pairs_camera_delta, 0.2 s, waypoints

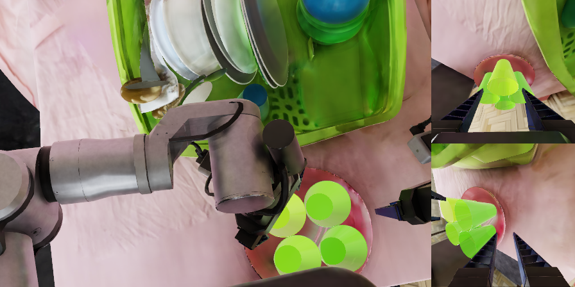R 292 108 892, -49 15 86, 83 -21 51, 36. L 104 109 850, 25 33 91, 54 -83 15, 91. Camera 974, 0 -18 -98

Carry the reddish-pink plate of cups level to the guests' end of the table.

R: position x=-1 y=+0 z=-1 rotation rx=-0.2 ry=-0.5 rz=+0.2 | L: position x=-35 y=+23 z=-36 rotation rx=+9.0 ry=+8.8 rz=+10.7 grip=-55
